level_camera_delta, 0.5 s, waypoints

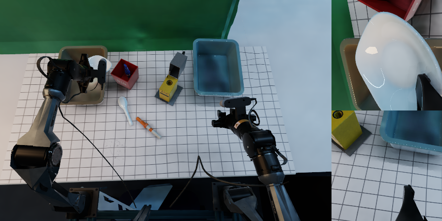R 225 671 226, -10 77 63, 99 0 15, 39. L -294 707 395, 1 91 41, -7 41 -91, 6. Camera 878, 1 94 33, 100 -1 0

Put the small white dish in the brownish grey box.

R500500500500500500501 L437509532500485498494
